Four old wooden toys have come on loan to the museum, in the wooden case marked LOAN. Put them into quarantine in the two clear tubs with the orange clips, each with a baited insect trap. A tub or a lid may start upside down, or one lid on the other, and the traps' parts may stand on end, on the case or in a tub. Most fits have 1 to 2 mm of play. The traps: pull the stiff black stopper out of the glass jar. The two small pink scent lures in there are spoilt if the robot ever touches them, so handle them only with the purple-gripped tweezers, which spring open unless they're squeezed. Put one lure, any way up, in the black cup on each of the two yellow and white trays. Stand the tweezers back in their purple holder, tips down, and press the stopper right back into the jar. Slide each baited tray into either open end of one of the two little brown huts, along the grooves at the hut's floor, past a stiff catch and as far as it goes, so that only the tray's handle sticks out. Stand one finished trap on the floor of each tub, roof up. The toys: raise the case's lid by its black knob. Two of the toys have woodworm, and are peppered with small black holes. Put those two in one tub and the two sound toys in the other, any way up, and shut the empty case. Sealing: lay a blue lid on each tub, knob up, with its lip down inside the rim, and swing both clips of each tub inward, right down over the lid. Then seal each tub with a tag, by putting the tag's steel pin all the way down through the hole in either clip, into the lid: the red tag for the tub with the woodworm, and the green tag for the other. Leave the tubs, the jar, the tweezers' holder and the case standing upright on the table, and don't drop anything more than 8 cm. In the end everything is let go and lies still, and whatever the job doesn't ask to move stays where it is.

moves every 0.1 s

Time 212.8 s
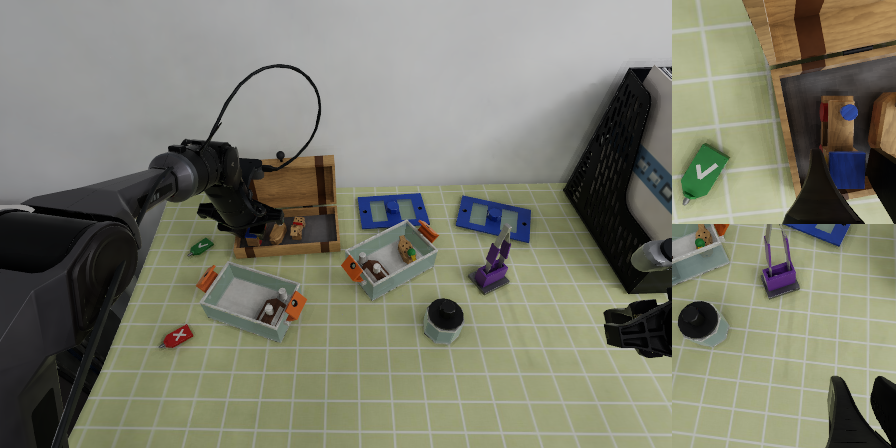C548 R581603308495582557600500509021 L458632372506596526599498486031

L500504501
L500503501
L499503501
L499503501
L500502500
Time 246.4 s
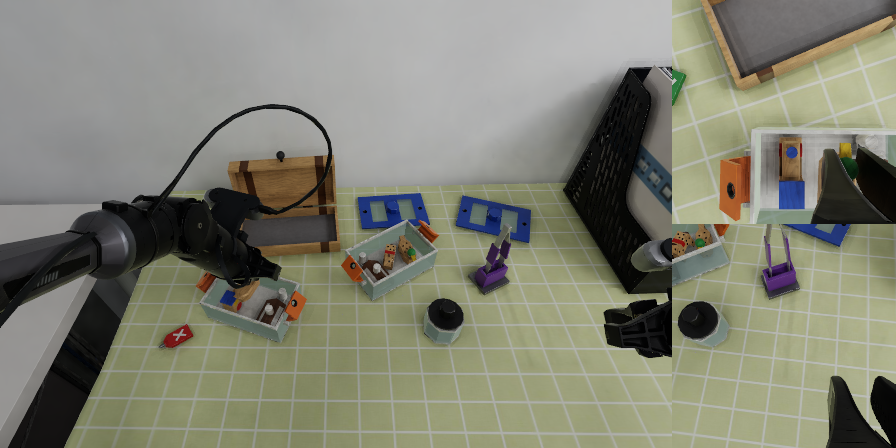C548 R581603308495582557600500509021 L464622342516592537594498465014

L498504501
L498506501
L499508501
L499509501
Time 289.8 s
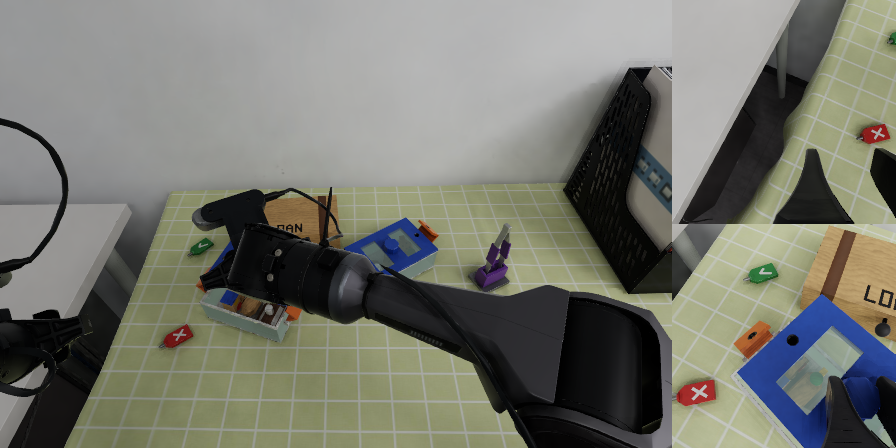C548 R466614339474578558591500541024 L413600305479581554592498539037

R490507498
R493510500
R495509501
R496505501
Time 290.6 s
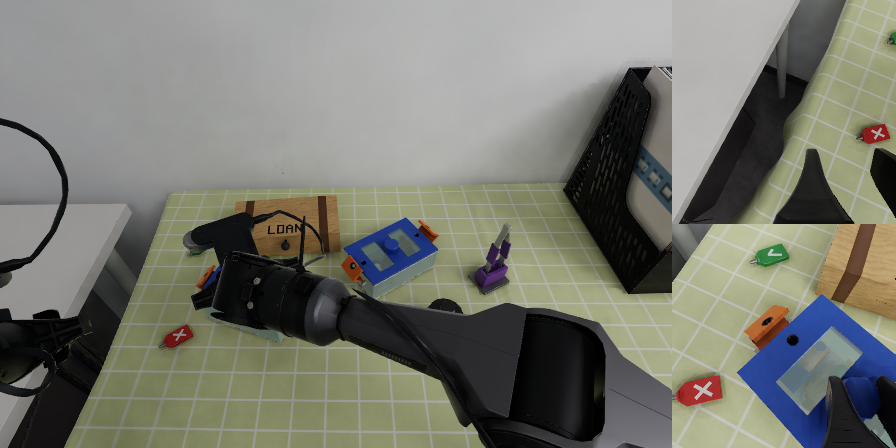C548 R463622337476578557592499540024 L413600305479581554592498539037

R495498502503499501490
R495495502503499502490
R496493503503499502490
R497493503
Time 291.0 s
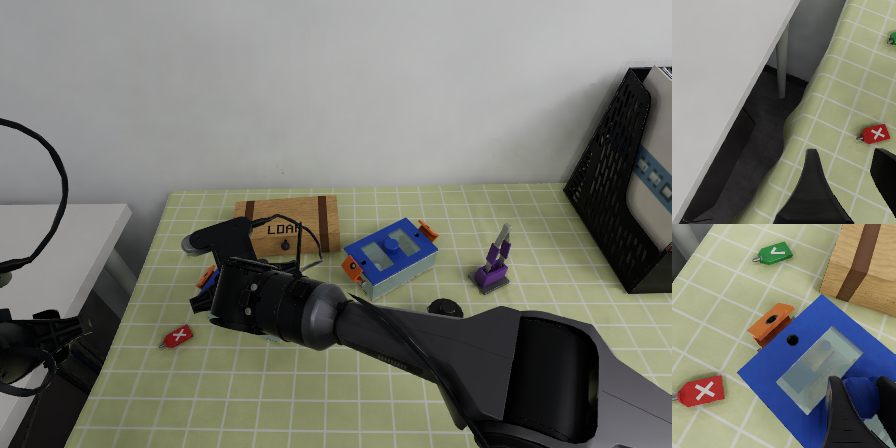C548 R462622336476578558592499540024 L413600305479581554592498539037

R498493503
R499493503
R499494503
R499496502
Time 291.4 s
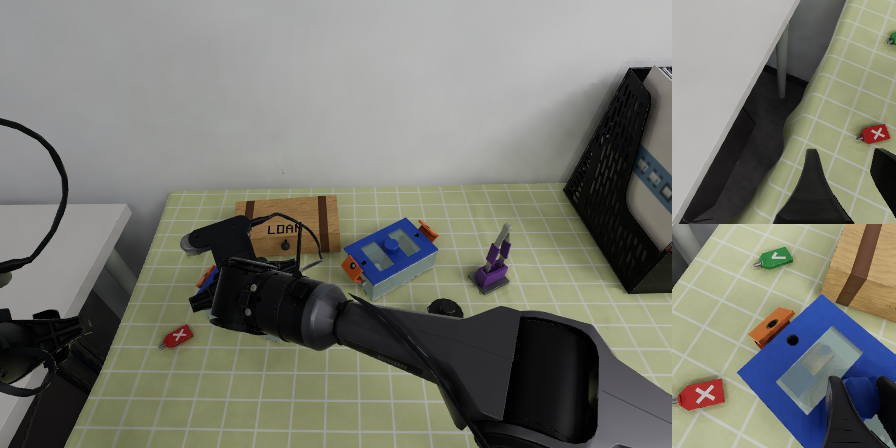C548 R462622337475577559591499541024 L413600305479581554592498539037

R500496501
R500497501
R500497500
R500498500
R500498500
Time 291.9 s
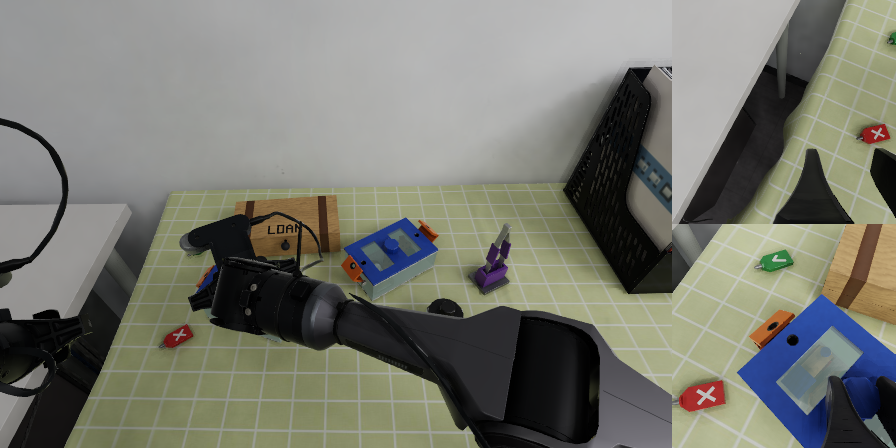C548 R462621337475577559591499541024 L413600305479581554592498539037

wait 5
R500503500
R500506500
R500507500
R501508500
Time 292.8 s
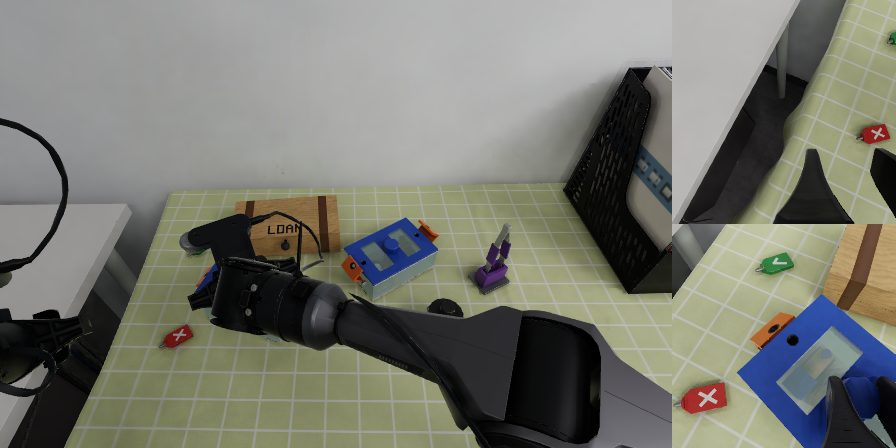C548 R461621337474576559591499541024 L413600305479581554592498539037

R501509500
R501509499
R501509500
R501509500
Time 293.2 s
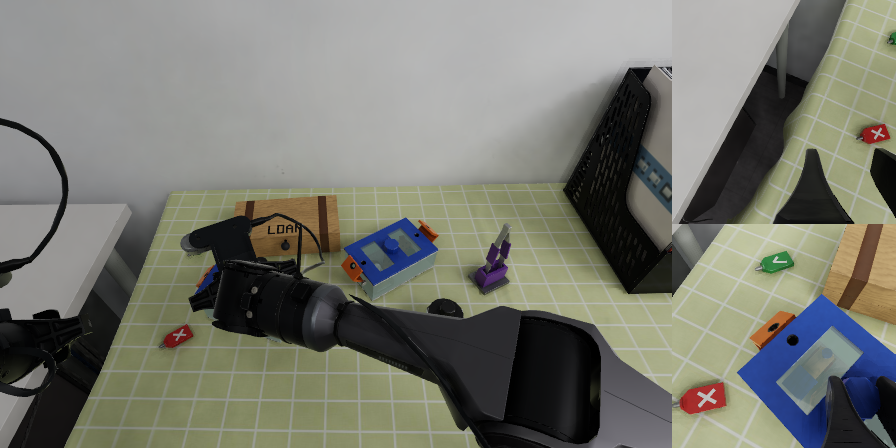C548 R461622337474576560591500541024 L413600305479581554592498539037

R501508499
R501508499
R502508499
R501507499
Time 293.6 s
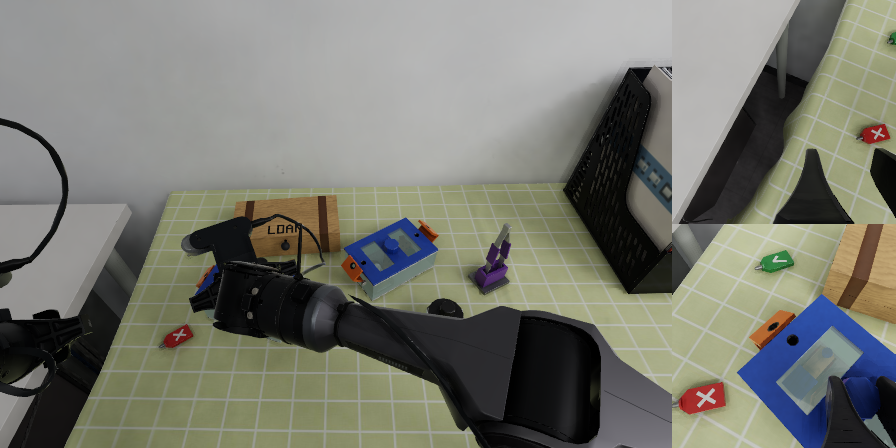C548 R461622337474576560591500541024 L413600305479581554592498539037

R501506500
R501505500
R500504500
R500503500
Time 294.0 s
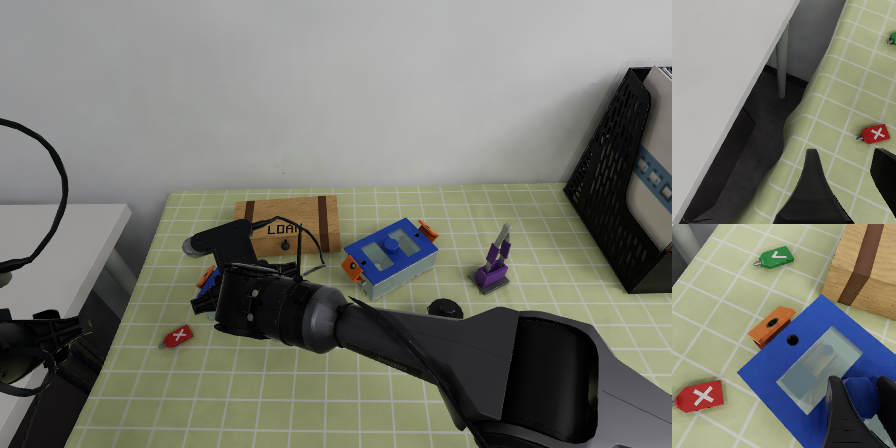C548 R462624337474576559591499541024 L413600305479581554592498539037

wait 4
R500499500
R500500500
R500501500499500500490
R500502500
R500505500
R500507500
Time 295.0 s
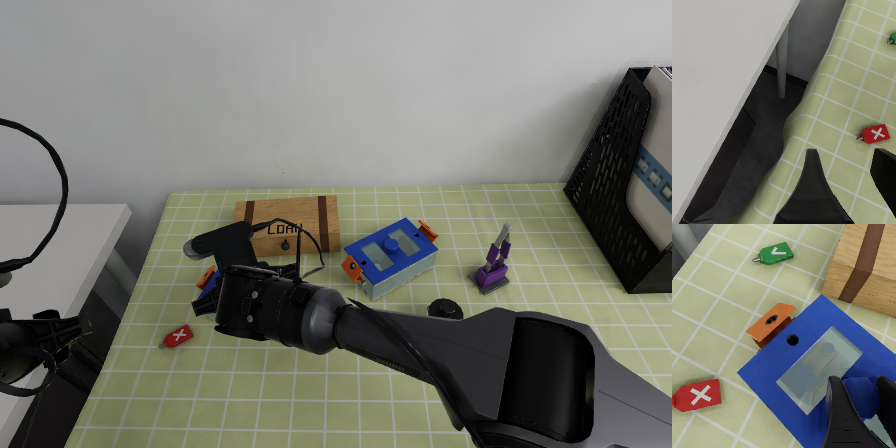C548 R462625337475577559591499541024 L413600305479581554592498539037

R500508500
R500507500
R501505500
R501503501
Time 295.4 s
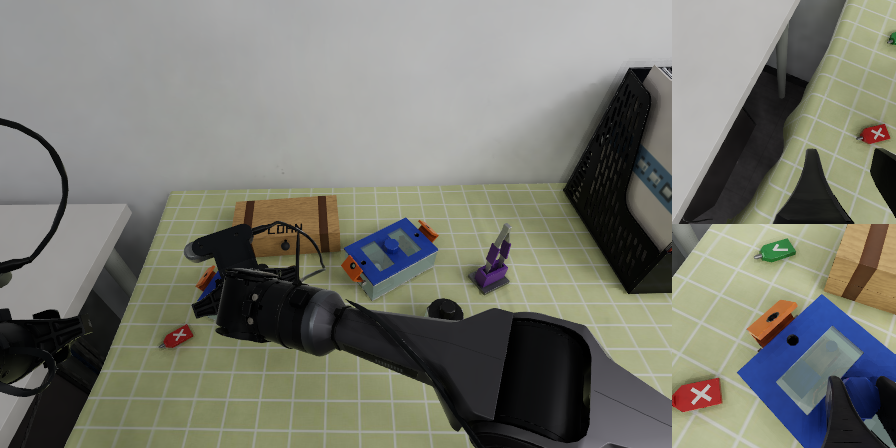C548 R461626337474577559591499541024 L413600305479581554592498539037

R501503501
R501503501
R501503500
R501502500
R501502500
R501502500
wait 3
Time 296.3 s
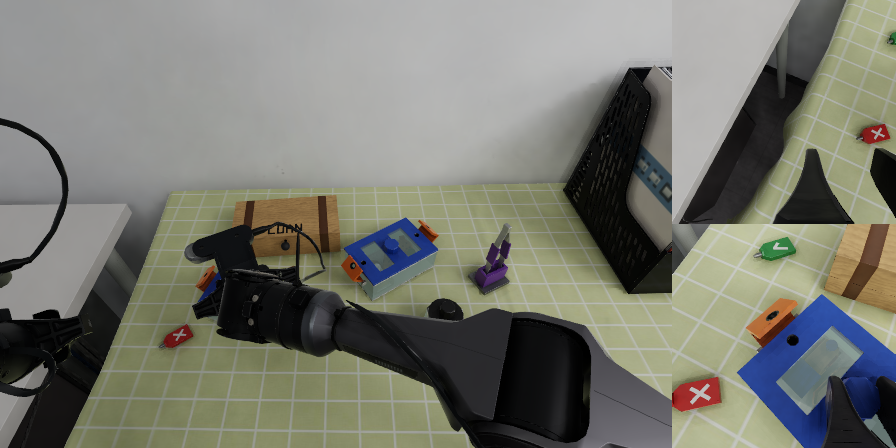C548 R461626337474577559591499541024 L413600305479581554592498539037

R500501500500501500514
R500501500500501500514
R500501500500500500511
hold
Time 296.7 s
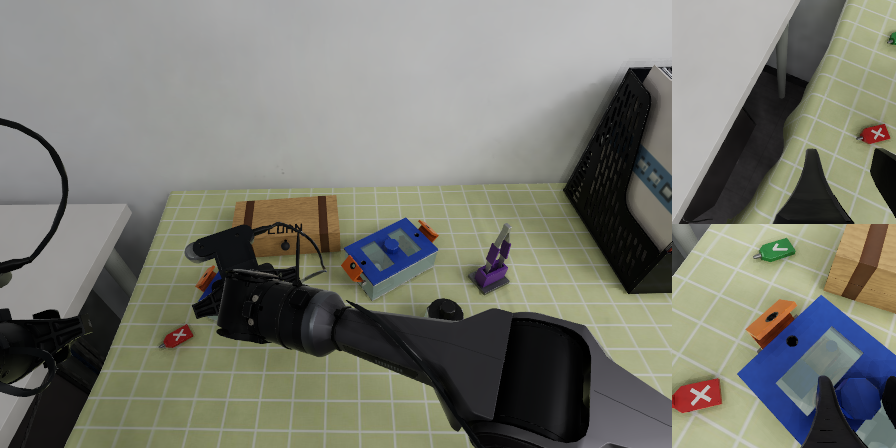C548 R461626337474577559591500541037 L413600305479581554592498539037

hold
hold
hold
R503490496 L508505512498501497493
R504479492 L516509524496502494493
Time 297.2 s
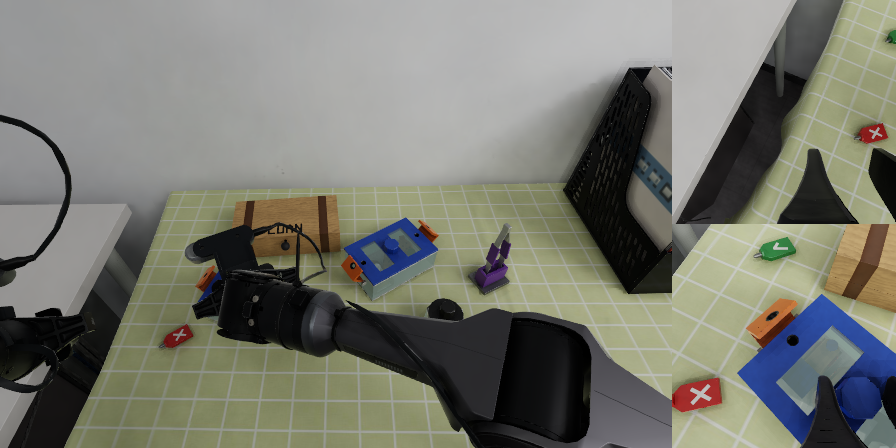C548 R462626337474577559591500541037 L415602307481583553592496538032

R506470490 L521512533495502492495
R505472491 L515507525497501495500
R509473489499501499500 L515507527498502495491
R514474489 L518509530497503495491
